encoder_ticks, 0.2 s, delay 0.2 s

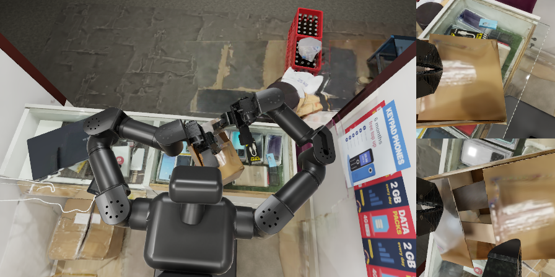R joints -86 -46 76 -95 20 -63 57, 423 -57 262, 6 45 -89, -42 82 39, 0. L joints -93 33 -83 -139 5 42 -74, 300 -67 277, 8 -34 -94, -42 84 -34, 0. Camera -50 -42 1289, 38 2 -93, 7 -100 1
1064,1528,2908,970,2271,1332,2693,0,988,2420,1106,469,2101,2523,1212,0

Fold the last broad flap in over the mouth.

1038,1524,2914,991,2229,1308,2714,0,986,2422,1110,467,2103,2523,1210,0
